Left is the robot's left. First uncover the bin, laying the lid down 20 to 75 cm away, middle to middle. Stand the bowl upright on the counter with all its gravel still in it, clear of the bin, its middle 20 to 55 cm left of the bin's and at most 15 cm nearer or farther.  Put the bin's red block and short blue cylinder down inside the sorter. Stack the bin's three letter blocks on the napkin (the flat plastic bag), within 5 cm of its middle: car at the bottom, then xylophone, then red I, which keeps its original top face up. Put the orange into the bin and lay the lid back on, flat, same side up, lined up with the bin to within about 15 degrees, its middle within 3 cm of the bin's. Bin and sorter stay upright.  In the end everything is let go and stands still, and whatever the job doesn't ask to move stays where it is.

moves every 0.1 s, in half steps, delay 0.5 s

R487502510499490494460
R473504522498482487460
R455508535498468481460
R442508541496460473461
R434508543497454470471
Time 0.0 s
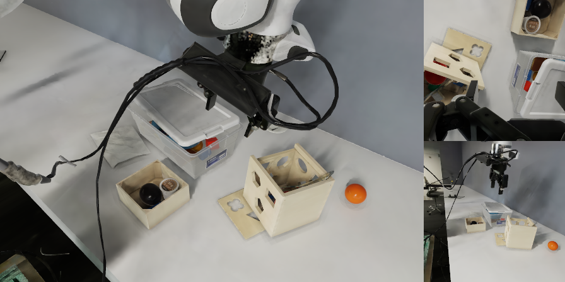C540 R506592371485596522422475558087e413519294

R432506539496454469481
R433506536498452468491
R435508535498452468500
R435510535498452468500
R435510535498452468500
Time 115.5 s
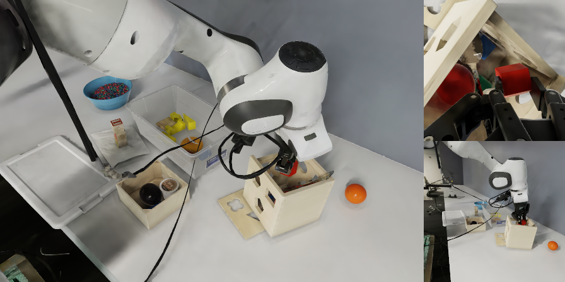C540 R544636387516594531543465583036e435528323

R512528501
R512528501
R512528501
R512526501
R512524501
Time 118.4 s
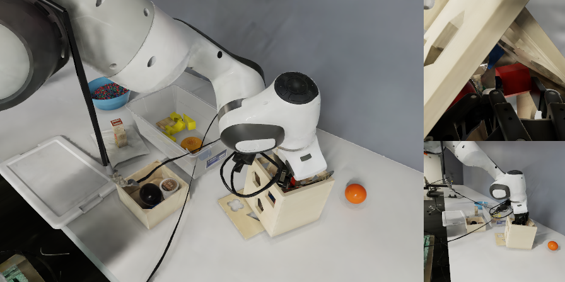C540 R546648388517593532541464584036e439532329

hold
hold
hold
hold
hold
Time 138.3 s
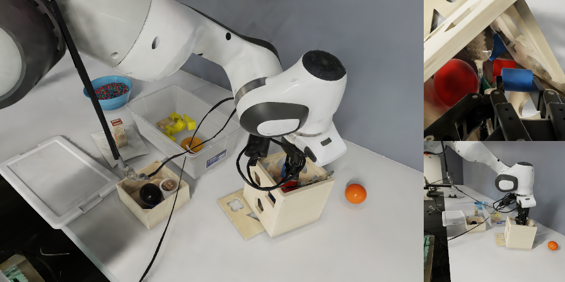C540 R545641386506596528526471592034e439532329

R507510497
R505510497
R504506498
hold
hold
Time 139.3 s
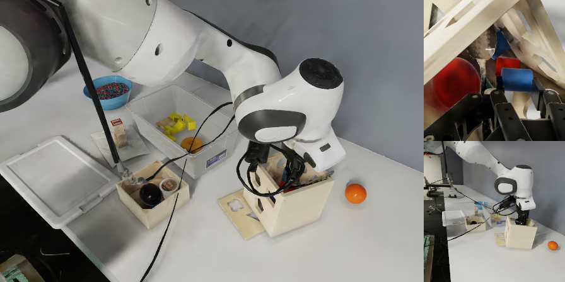C540 R546644386508595529525470592034e440532329

hold
hold
hold
hold
hold
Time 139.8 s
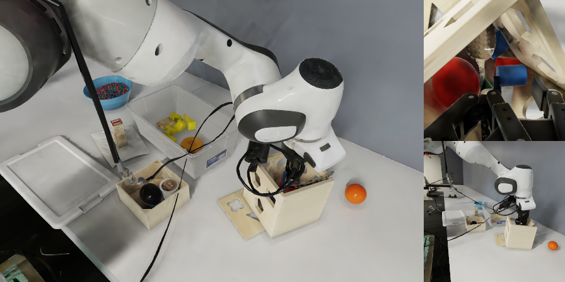C540 R546644386508595529525470592039e440532329

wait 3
R500470496
R501440493
R502408490
R497386488
R495388489498494501531
R495400489496486502531
R506428488495474498527
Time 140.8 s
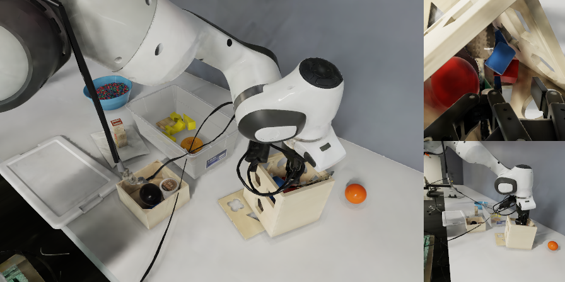C540 R547642386509595529525469592039e440532328

R520452486493460494518
R534472484491452491509
R544484481490448489500
R554492483489446490500
R557498489489444490500
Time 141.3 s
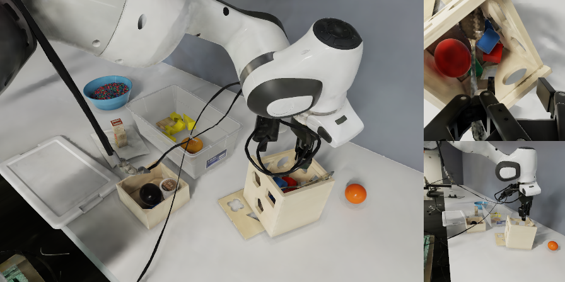C540 R549623384509595531518468593061e437529323

R559502494490444489500
R560506496490444489500
R561508498493444490500
R561508498493444490500
R564510499494444492500
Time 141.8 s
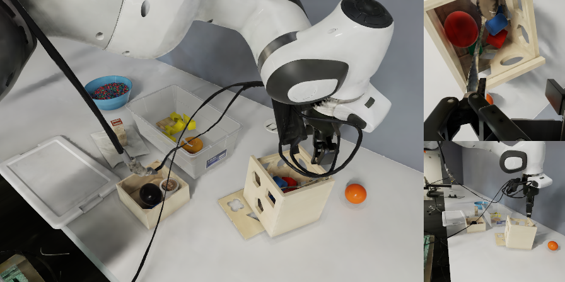C540 R555618380507595530486471595070e440530323

R562512499494444492500
R563514501494444492500
R563516501493444490500
R563518503493444490500
R563522501495444489500
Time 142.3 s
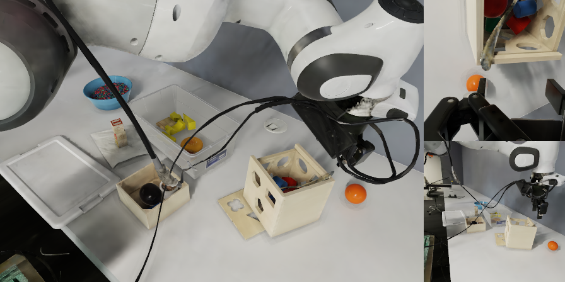C540 R564618377504596528452477585070e448535326

R561524502493444490500
R560528500493444490500
R558532501493444490500
R556536502493444490500
R553542504493444490500
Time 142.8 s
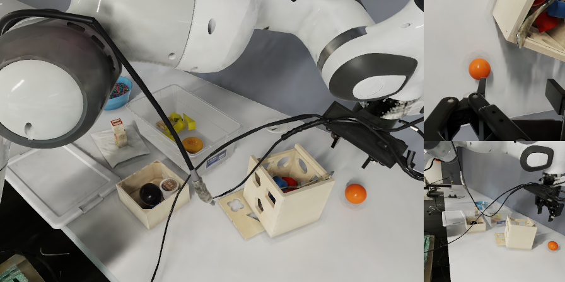C540 R574619376502596526424485563070e457543328

R548546504492444488500
R540552505490444489500
R532554507490444489500
R522560509491458491500
R516560510493472494500
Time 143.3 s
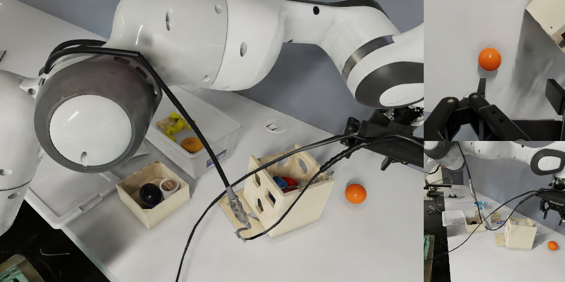C540 R583623375501597525406492534070e466552328

R511558510494482496500
R513548509496488495500
R513540509496494495500
R512534507
R512530506
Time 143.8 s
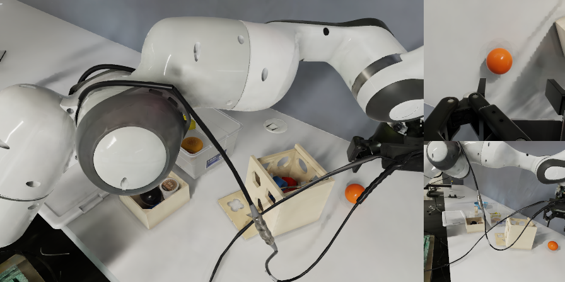C540 R587633376499597523400498505070e472559329

R510530506
R509530505
R507532506
R507528506
R506522504
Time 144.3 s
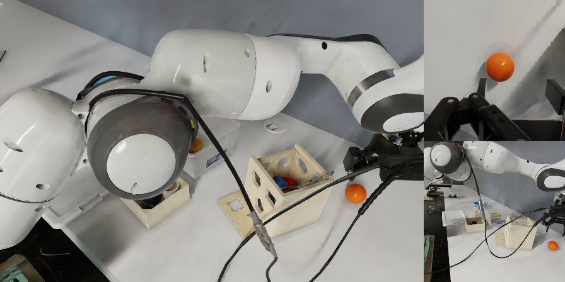C540 R587639377499598522400499501070e473562330

R506518504
R505514502
R505512502
R505510502
R503508501
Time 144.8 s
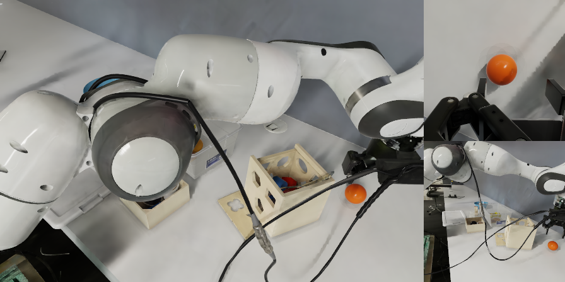C540 R588642378499598522400499501070e473564330

R503504501
hold
hold
hold
hold
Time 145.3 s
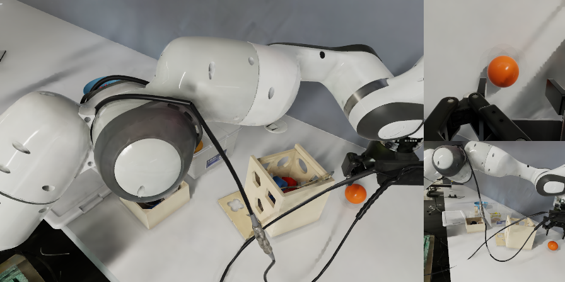C540 R588644378500598521400500500070e474564330

R510524515
R516546528
R516548528
R514558524
R513554518
R511548515
R508534512
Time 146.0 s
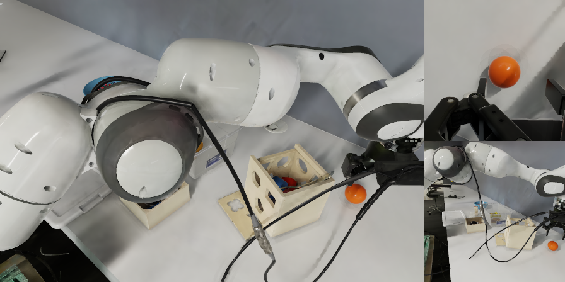C540 R589645379500598520400501499070e474566331

R507528510
R504522509
R504520509
R503514507
R503514507
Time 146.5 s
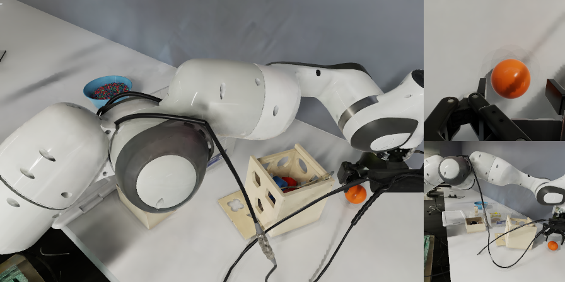C540 R590656383500598519400501499070e477573333

R503516507
R502512508
R502512508
R502510508
R503510505
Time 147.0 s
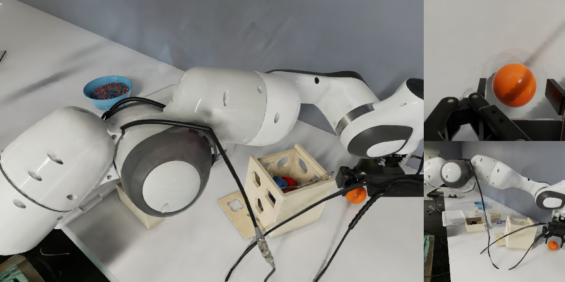C540 R590660383500598519400501499070e477575333

R503508505
R503506505
R503502505
R503500505
R503500505
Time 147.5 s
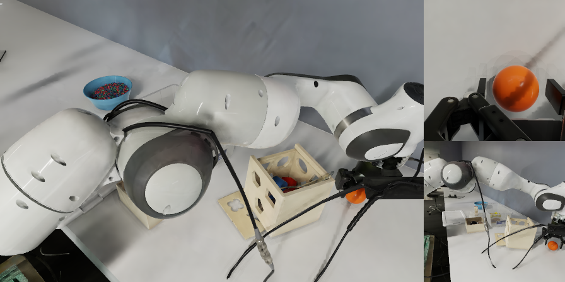C540 R590661384500598519400501499070e478576333

R500500504504504503460
R500502504504502503460
R499502503504502503460
R497500504503502501460
R496500502501500502460
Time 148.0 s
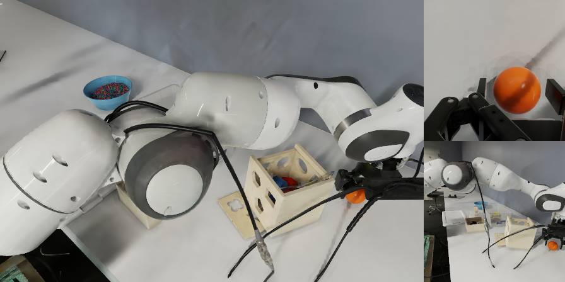C540 R591662384501598519400501499068e478577333

R496500502501500502460
R496500502501500502460
R496500500
R496500500
R496500497
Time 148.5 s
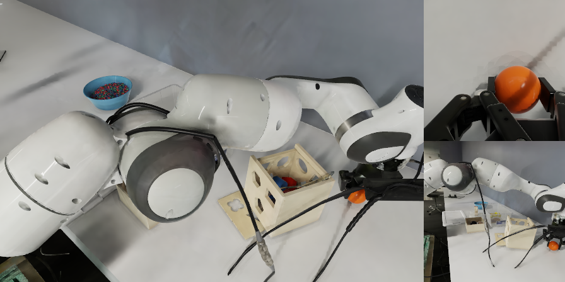C540 R591662384501598521400501501052e478578333

R496500497
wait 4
R497470499
R497438499497498499490
R494394501496490497490
R491358500494486496490
R479336501491480495490
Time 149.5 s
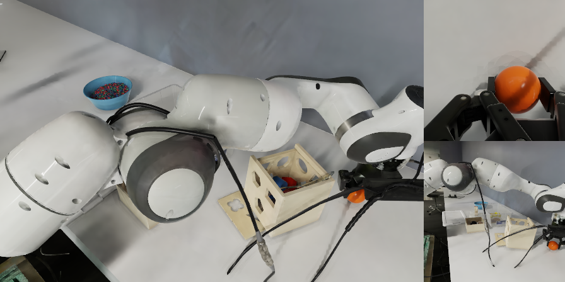C540 R591662385500598521400500501052e478577333

R470330501491476495490
R451340508488474494490
R434354514488472494490
R408376526488472494490
R388394531488472494490
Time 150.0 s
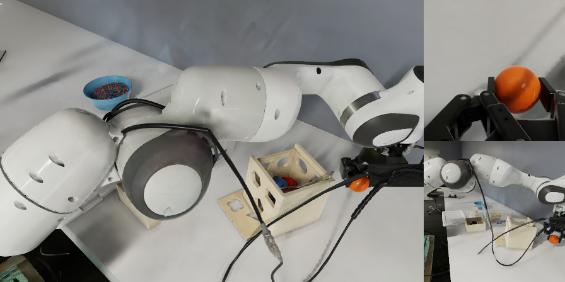C540 R589647387499598521400499496052e477573332

R380426526489474496490
R380450517489476496490
R385466510489478496490
R416482500493484494490
R420492500495484494490
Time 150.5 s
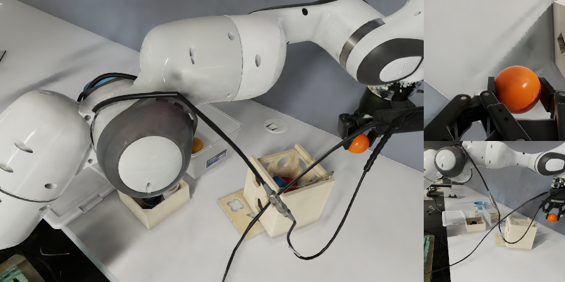C540 R577618394498599517402502481052e469560333

R419496503495484494490
R409498508495482494490
R424496507497484493490
R420498509496484491490
R417502511496482491490
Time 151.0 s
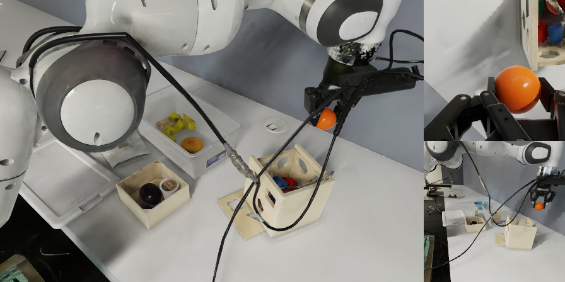C540 R561612399496599513404500472052e457547334

R408508515496482491490
R424506512498484492490
R422510513498486492490
R419512512498486492490
R412516515498484490490
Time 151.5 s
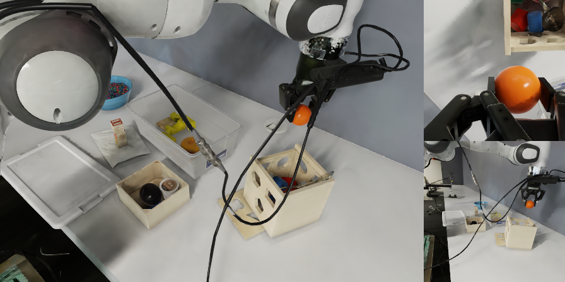C540 R547612403495599509406499465052e449540333

R426512513498488490490
R425514514498488490490
R423518515498488490490
R417524517498486490490
R431518513498490492490
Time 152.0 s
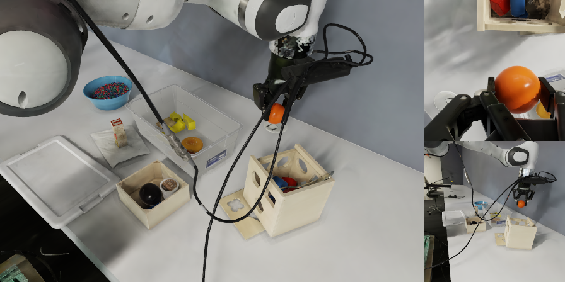C540 R533615408495600507410498456052e441534332

R429522514498488492490
R429524514499488489490
R421530515499486489490
R434522511499488489490
R433526512500488491490
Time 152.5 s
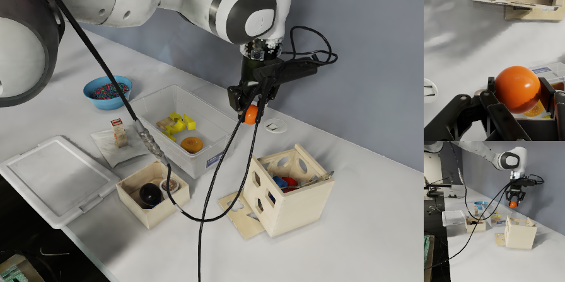C540 R519620414495600504414498449052e436531331

R434530514500488491490
R428538517499486489490
R443532510499488489490
R451544508499490489490
R462556505500490491490
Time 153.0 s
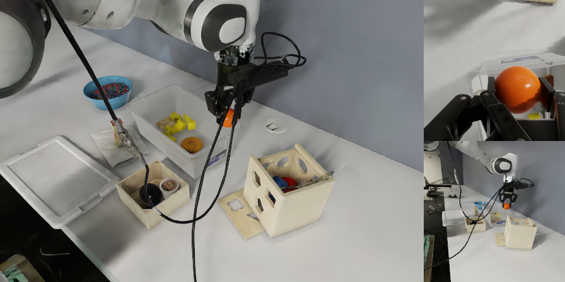C540 R506626418496600502418497443052e432530330

R474552501500492491490
R485566501503494492490
R496576500503496492490
R502568499503498492490
R503568501503498492490
